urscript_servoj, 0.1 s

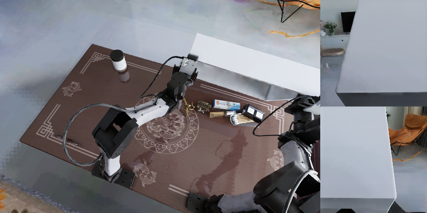R joints -31 108 69 38 -29 4, 515 -447 270, 100 -5 -1, -5 -100 -7, 15. L joints -28 110 73 43 -25 6, 540 30 295, 100 -5 8, -5 -100 -5, 14. Camera 41 12 828, 40 13 -91, 30 -95 0
servoj([-0.5457, 1.8801, 1.2095, 0.6669, -0.5002, 0.0693]) # right
rq_move(215) # right
servoj([-0.4804, 1.9216, 1.2800, 0.7422, -0.4315, 0.0999]) # left
rq_move(217) # left

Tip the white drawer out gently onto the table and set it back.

servoj([-0.5484, 1.8631, 1.2043, 0.7825, -0.5014, 0.0892]) # right
rq_move(255) # right
servoj([-0.4808, 1.9094, 1.2725, 0.7713, -0.4333, 0.0831]) # left
rq_move(255) # left
